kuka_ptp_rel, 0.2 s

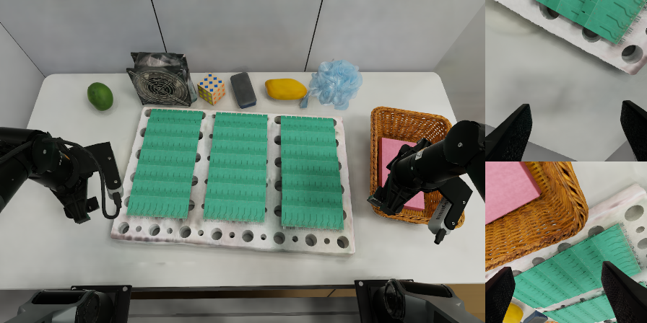R joints -6 69 -44 11 62 115, 215 -290 151, 16 13 -98, -79 61 -5, 80. L joints -2 72 -44 7 59 58, 222 311 146, 14 9 -99, -90 -40 -17, 79. Camera -17 2 730, 45 -1 -89, -2 -100 0

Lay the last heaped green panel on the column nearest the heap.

R: GRIP(80.4)
L: PTP_REL {A1 0.01, A2 0.01, A3 -0.12, A4 -0.05, A5 0.04, A6 0.07}
L: GRIP(79.8)
